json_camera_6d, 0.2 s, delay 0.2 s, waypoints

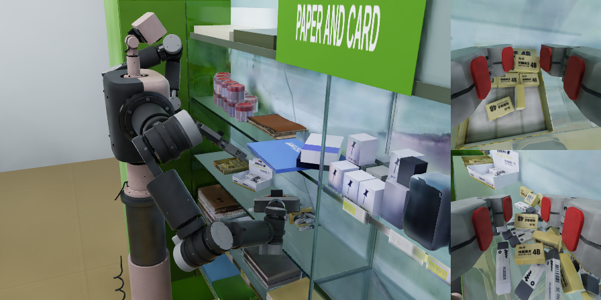R 197 185 1527, 14 4 99, 99 0 -14, 51. L 78 32 1903, 80 53 30, 26 14 -96, 40. Camera 744, 0 -94 -34
{"right": {"position": [0.197, 0.185, 1.527], "rotation": [0.007, -0.999, 0.037, 0.990, 0.001, -0.144], "gripper": 0.051}, "left": {"position": [0.078, 0.032, 1.903], "rotation": [0.548, -0.836, 0.023, 0.259, 0.144, -0.955], "gripper": 0.040}}

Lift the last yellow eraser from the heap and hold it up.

{"right": {"position": [0.198, 0.191, 1.529], "rotation": [0.012, -0.999, 0.034, 0.990, 0.007, -0.141], "gripper": 0.051}, "left": {"position": [0.079, 0.039, 1.904], "rotation": [0.547, -0.836, 0.041, 0.276, 0.133, -0.952], "gripper": 0.038}}
